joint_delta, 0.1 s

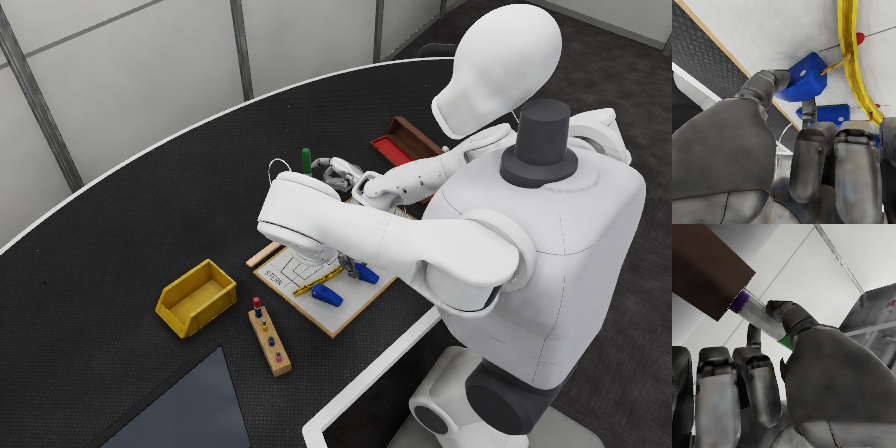R joints 60 -17 2 53 -46 -54 4, 628 -45 100, 67 66 -35, -70 71 -1, 18, tips -49 -83 194, -48 -110 195, -28 -79 95, -8 -80 88, 11 -87 81. L joints 106 -24 -60 88 -100 -31 19, 335 62 35, -17 -4 -98, 32 -95 -1, 23, tips -47 83 189, -48 117 191, -26 85 90, -5 87 85, 13 92 75. Camera -201 729 1111, 47 -50 -73, -73 -68 0

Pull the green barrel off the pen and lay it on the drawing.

R481501540500450512482482t500500500i500500500 L504502495511482499474487t500500500i500500500
